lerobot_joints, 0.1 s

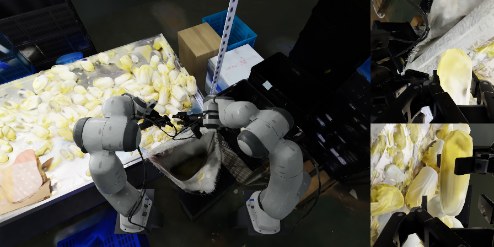R joints 43 26 -6 -122 126 129 -60, 479 143 139, 20 92 -33, 6 32 94, 72. L joints -41 10 37 -137 -61 117 53, 436 179 129, -15 -70 -70, 14 68 -72, 41. Camera -174 44 1228, 50 3 -87, 1 -100 -3
{"right_j1.pos": 43.0, "right_j2.pos": 26.4, "right_j3.pos": -6.1, "right_j4.pos": -121.9, "right_j5.pos": 125.7, "right_j6.pos": 129.4, "right_j7.pos": -60.2, "right_grip.pos": 83, "left_j1.pos": -40.7, "left_j2.pos": 10.5, "left_j3.pos": 37.0, "left_j4.pos": -137.1, "left_j5.pos": -61.2, "left_j6.pos": 116.6, "left_j7.pos": 53.1, "left_grip.pos": 47}

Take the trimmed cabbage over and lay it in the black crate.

{"right_j1.pos": 43.5, "right_j2.pos": 27.2, "right_j3.pos": -5.8, "right_j4.pos": -120.8, "right_j5.pos": 126.2, "right_j6.pos": 130.0, "right_j7.pos": -60.1, "right_grip.pos": 83, "left_j1.pos": -41.2, "left_j2.pos": 9.7, "left_j3.pos": 36.8, "left_j4.pos": -137.5, "left_j5.pos": -61.3, "left_j6.pos": 117.2, "left_j7.pos": 52.3, "left_grip.pos": 1}
